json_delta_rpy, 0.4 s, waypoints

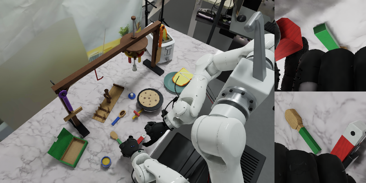R 264 159 86, 24 -19 -95, -37 -93 10, 89, tips -28 -95 215, -9 -209 213, 12 -122 113, 25 -126 115, 25 -115 98. L 291 276 36, -2 -35 -94, 100 -4 -1, 19, tips -10 151 189, 0 167 191, -8 130 109, -4 126 98, 9 126 85. Camera 41 551 1052, 36 -46 -81, -79 -61 0

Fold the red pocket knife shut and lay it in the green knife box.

{"right": {"position": {"x": -1.9, "y": -1.3, "z": -1.4}, "rotation": {"roll": -0.2, "pitch": 0.3, "yaw": 0.3}, "grip": 1.00, "thumb": {"thumb_x": 0.5, "thumb_y": -0.3, "thumb_z": 0.1}, "index": {"index_x": 0.3, "index_y": 0.2, "index_z": 0.0}}, "left": {"position": {"x": 1.0, "y": 1.5, "z": 16.2}, "rotation": {"roll": 0.1, "pitch": -0.5, "yaw": 0.2}, "grip": 0.00, "thumb": {"thumb_x": -0.3, "thumb_y": -0.1, "thumb_z": 0.1}, "index": {"index_x": -0.1, "index_y": 0.3, "index_z": 0.1}}}
